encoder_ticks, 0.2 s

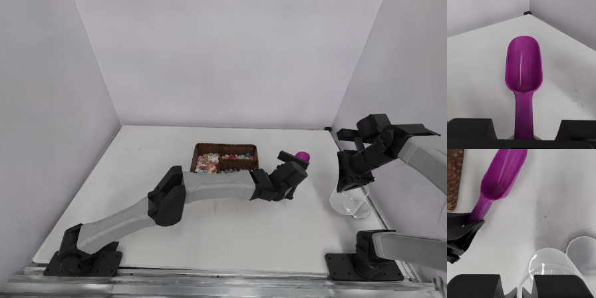R joints 5 57 54 -65 -10 3, 170 -358 148, 35 20 -92, 10 -98 -18, 5. L joints -75 160 147 -23 -34 -21, 258 -227 48, 72 -49 -49, -57 -82 -2, 21. Camera -250 2 678, 75 0 -66, 1 -100 1
2104,2702,2664,1306,1937,2079,5,1200,3868,3715,1789,1656,1807,21

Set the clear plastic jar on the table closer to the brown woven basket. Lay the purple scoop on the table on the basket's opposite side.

2096,2699,2655,1307,1929,2079,0,1215,3912,3763,1805,1672,1824,11
